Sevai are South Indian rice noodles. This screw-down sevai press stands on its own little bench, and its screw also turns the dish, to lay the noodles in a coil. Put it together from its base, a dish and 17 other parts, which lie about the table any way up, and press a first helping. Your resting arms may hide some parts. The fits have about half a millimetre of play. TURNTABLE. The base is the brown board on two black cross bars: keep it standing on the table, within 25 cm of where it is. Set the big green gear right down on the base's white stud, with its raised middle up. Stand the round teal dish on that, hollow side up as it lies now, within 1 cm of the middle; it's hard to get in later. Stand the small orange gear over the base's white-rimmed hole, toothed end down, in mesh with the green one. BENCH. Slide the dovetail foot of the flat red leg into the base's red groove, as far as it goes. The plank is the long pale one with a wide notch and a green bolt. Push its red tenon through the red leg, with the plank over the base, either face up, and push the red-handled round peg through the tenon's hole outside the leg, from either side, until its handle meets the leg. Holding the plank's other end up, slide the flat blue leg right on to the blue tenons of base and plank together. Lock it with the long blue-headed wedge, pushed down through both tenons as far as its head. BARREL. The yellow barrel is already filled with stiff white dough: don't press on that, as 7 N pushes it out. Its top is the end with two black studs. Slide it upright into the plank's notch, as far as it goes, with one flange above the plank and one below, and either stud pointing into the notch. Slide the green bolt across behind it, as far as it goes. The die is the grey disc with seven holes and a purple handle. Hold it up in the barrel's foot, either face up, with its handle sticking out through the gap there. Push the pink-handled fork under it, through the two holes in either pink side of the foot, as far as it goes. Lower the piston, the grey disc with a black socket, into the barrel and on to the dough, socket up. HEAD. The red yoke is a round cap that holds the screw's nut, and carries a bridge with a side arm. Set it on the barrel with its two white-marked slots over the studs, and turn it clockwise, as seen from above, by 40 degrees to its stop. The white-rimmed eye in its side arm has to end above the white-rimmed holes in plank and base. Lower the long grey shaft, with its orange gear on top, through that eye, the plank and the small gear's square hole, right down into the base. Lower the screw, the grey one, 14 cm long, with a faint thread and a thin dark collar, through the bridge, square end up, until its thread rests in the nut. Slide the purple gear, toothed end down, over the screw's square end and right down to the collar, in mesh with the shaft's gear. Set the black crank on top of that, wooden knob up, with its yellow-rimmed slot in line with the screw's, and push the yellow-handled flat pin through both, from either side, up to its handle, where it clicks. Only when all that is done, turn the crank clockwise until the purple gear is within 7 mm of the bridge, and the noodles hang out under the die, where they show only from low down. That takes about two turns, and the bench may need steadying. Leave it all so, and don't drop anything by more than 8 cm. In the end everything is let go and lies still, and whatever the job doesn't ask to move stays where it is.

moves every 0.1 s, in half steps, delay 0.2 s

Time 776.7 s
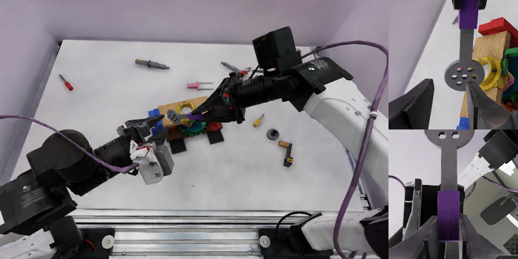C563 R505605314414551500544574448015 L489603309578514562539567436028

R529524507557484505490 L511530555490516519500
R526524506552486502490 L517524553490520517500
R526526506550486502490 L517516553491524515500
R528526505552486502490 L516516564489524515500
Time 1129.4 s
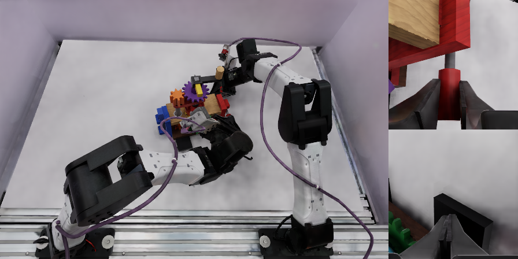C563 R518672374427567512568569525000 L532652342505523597558420515015

R506518492496502491500 L491498523503494495490
R507518494496502491500 L491498523503494495490
R507518494496502493500 L491498521503494495490
R507518494496502493500 L493498520501494496490
R507518494496502491500 L492498518501496498490
R506518492496502491500 L494498518503496497490
R507518494496502491500 L494496516503496497490
R507518494496502491500 L496496516503494497490
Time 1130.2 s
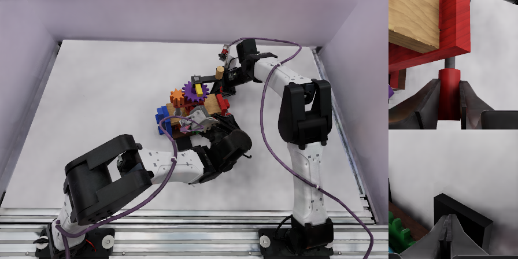C563 R518672374427567512568569525000 L532652343506523597558420515015

R507518494496502493500 L495498514503494497490
R507518494496502491500 L495496514503494497490
R507518494496502491500 L495496512503494497490
R506518492496502491500 L496496507
